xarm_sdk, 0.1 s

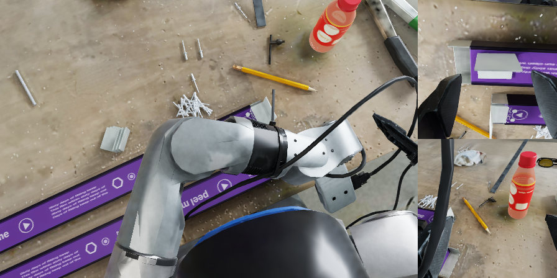R 161 -282 172, 88 38 -28, 38 -92 -5, 82. L 131 -143 64, 2 0 -100, -16 99 0, 60. Camera 102 28 708, 16 -5 -99, -31 -95 0
right.set_servo_cartesian([161.4, -282.3, 172.4, -169.5, -73.6, 12.6])
right.set_gripper_position(850)
left.set_servo_cartesian([131.0, -143.0, 63.6, -179.9, 1.0, -170.7])
left.set_gripper_position(622)

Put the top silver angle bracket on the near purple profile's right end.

right.set_servo_cartesian([161.4, -282.1, 172.6, -169.5, -73.6, 12.7])
left.set_servo_cartesian([136.0, -131.8, 104.2, -180.5, 0.0, -170.6])
left.set_gripper_position(621)
